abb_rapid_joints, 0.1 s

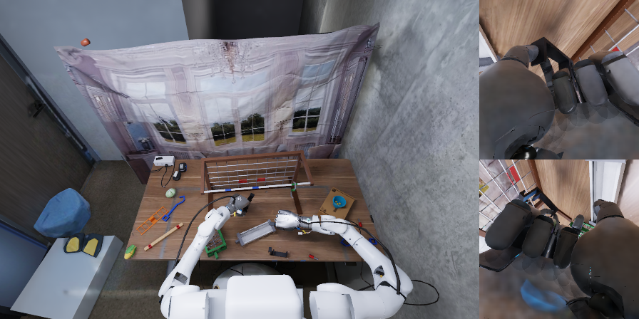R joints -46 -73 -28 -110 -66 40 -21, 423 -121 155, 39 26 -88, -31 -86 -40, 23, tips -48 -151 229, -47 -181 231, -17 -147 130, 6 -146 128, 25 -145 122. L joints 47 28 24 -111 63 -10 -39, 524 32 123, 13 2 -99, 94 -30 12, 4, tips -71 158 214, -73 169 215, -37 148 124, -17 150 124, 3 154 118. Camera -89 39 1346, 63 2 -77, 0 -100 -3
T_ROB_R: MoveAbsJ [-46.0,-72.9,-28.0,-110.1,-66.0,40.4,-21.4], vmax, fine, tool0;
T_ROB_R: g_MoveTo 22.7;
T_ROB_R: Set_thumb [-48.4,-150.8,229.5];
T_ROB_R: Set_index [-47.1,-181.0,231.1];
T_ROB_R: Set_middle [-17.1,-147.4,129.8];
T_ROB_R: Set_ring [6.1,-146.4,127.9];
T_ROB_R: Set_little [24.9,-144.7,121.9];
T_ROB_L: MoveAbsJ [47.0,27.5,24.4,-111.3,62.7,-10.2,-39.3], vmax, fine, tool0;
T_ROB_L: g_MoveTo 3.7;
T_ROB_L: Set_thumb [-70.8,158.2,214.2];
T_ROB_L: Set_index [-73.0,169.1,214.7];
T_ROB_L: Set_middle [-36.6,148.3,124.4];
T_ROB_L: Set_ring [-17.0,150.3,123.6];
T_ROB_L: Set_little [2.9,154.2,117.8];

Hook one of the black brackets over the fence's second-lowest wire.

T_ROB_R: MoveAbsJ [-50.4,-75.9,-25.4,-110.9,-72.1,41.0,-27.5], vmax, fine, tool0;
T_ROB_R: g_MoveTo 25.6;
T_ROB_R: Set_thumb [-48.0,-151.5,229.3];
T_ROB_R: Set_index [-47.1,-180.9,231.1];
T_ROB_L: MoveAbsJ [47.0,24.3,24.1,-109.8,63.5,-5.7,-39.1], vmax, fine, tool0;
T_ROB_L: g_MoveTo 0.0;
T_ROB_L: Set_thumb [-71.2,157.5,214.4];
T_ROB_L: Set_ring [-17.1,150.4,123.5];
